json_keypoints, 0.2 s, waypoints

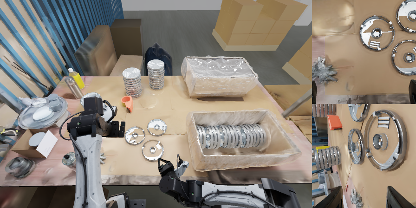R 178 41 121, 79 40 -47, -38 -28 -88, 45. L 275 271 297, 46 -1 -89, -3 -100 0, 98. Camera -43 69 838, 66 0 -75, -1 -100 0
{"right": {"points": [83.6, -6.1, 177.7, 190.7, 50.6, 149.8, 165.6, 32.3, 92.5]}, "left": {"points": [220.3, 272.4, 403.9, 273.4, 211.8, 297.2, 277.1, 329.6, 297.2]}}

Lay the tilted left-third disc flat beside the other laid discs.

{"right": {"points": [82.7, -0.6, 197.3, 189.2, 60.1, 175.6, 164.8, 45.6, 116.0]}, "left": {"points": [220.3, 272.5, 404.1, 273.4, 211.8, 297.4, 277.2, 329.8, 297.5]}}
